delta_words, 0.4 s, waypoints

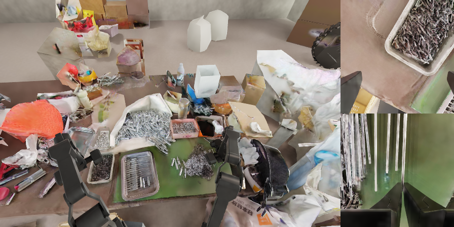R 297 846 420, -1 100 -3, 95 1 30, 1. L -383 717 303, -10 99 12, 78 0 62, 85. Camera 879, 1 73 69, 100 -1 0

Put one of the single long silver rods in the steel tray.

R left 41 up 66 near 12 tipaway 1 cw 2 close 1 L right 0 cw 1 open 1
